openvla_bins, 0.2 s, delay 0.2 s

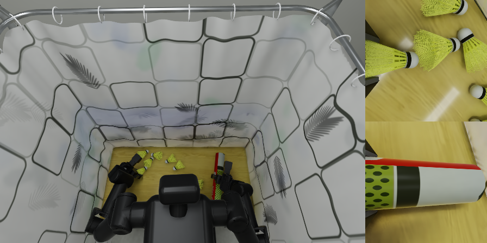R 240 379 1413, -11 7 99, 97 24 9, 66. L -304 359 1422, 32 33 89, 70 55 -46, 47. Camera 1436, -1 -52 -85

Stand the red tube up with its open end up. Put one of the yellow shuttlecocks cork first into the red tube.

128 124 123 131 125 128 58 125 126 120 128 128 128 64
